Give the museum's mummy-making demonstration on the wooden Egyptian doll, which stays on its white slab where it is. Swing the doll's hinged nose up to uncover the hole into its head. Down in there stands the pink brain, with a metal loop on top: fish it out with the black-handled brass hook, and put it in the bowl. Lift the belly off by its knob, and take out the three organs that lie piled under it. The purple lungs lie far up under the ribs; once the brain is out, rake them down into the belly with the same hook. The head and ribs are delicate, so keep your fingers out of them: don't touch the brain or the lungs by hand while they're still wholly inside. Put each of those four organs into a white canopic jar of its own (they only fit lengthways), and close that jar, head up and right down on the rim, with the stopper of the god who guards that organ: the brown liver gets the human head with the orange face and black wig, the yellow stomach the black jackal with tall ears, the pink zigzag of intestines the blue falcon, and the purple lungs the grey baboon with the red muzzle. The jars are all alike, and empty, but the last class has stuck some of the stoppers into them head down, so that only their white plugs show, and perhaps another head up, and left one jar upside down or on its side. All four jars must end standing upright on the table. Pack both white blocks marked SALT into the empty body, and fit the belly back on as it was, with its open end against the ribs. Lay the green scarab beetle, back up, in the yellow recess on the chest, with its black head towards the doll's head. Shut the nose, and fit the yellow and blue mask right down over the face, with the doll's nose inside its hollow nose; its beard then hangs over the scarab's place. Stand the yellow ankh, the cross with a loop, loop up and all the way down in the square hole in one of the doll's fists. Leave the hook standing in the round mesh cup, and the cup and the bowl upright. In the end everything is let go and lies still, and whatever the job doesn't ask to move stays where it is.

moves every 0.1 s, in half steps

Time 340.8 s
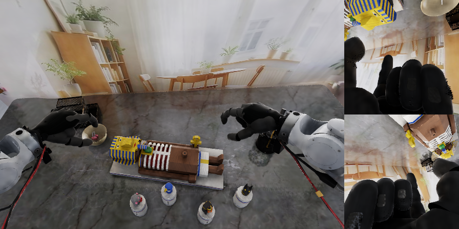C549 R541623343425565491513501401042e614577240 L435625342567574504507489599042e370565237

done
